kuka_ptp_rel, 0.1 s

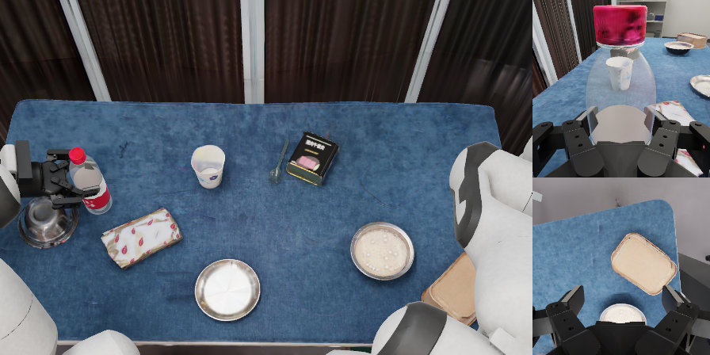R joints -15 -22 -21 -147 -10 126 27, 328 -496 241, 0 0 -100, -98 18 0, 85. L joints 38 28 -5 -122 -63 101 106, 502 320 121, 24 -91 -34, -97 -25 0, 54. Camera -204 -56 1359, 50 0 -87, 0 -100 0

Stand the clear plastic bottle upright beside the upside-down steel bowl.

R: PTP_REL {A1 0.59, A2 -0.46, A3 0.60, A4 -0.75, A5 0.30, A6 0.06, A7 0.42}
R: GRIP(45.0)
L: PTP_REL {A1 0.00, A2 0.04, A3 0.03, A4 0.03, A5 -0.03, A6 -0.12, A7 0.01}
L: GRIP(84.9)
